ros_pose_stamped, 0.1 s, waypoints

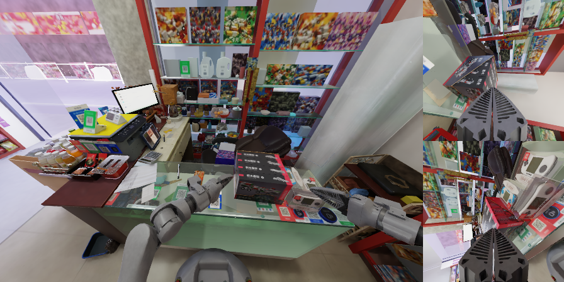R 370 -443 254, 81 42 -41, -36 -19 -91, 0. L 438 -75 253, 67 -70 -24, 16 -18 97, 0. Base. Camera 63 23 743, 81 0 -58, 0 -100 1
right_pose: {position: {x: 0.3701, y: -0.4431, z: 0.2537}, orientation: {x: -0.718, y: 0.436, z: -0.281, w: 0.465}}
right_gripper: {position: 0.0000}
left_pose: {position: {x: 0.4380, y: -0.0749, z: 0.2533}, orientation: {x: 0.732, y: 0.291, z: 0.229, w: 0.572}}
left_gripper: {position: 0.0000}
base: {forward: 0.0000, left: 0.0000, turn_left: 0.000}

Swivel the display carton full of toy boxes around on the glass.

right_pose: {position: {x: 0.3817, y: -0.4421, z: 0.2398}, orientation: {x: -0.721, y: 0.432, z: -0.282, w: 0.462}}
left_pose: {position: {x: 0.4475, y: -0.0786, z: 0.2393}, orientation: {x: 0.737, y: 0.287, z: 0.231, w: 0.567}}
base: {forward: -0.0005, left: 0.0006, turn_left: 0.000}
